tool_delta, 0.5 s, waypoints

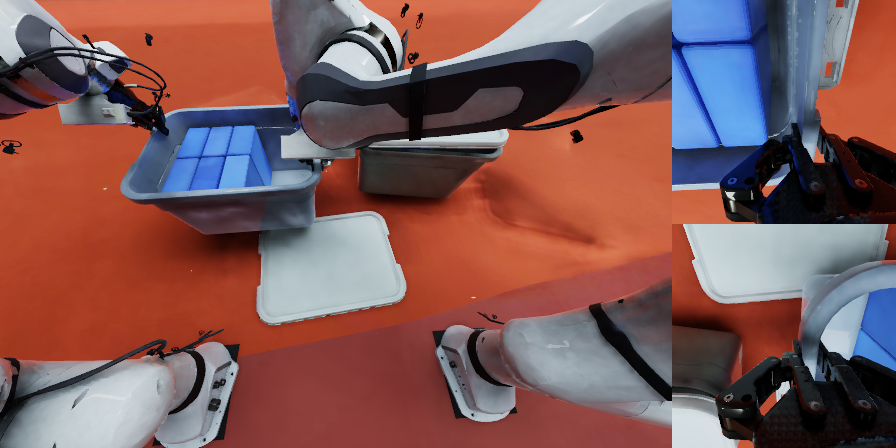R -43 381 406, -2 99 17, -100 -1 -8, 22. L -541 383 552, -2 94 33, -100 0 -8, 23. Camera 694, 2 86 50, 100 -2 0

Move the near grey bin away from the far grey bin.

R348529527500501498478 L354528552500499499477
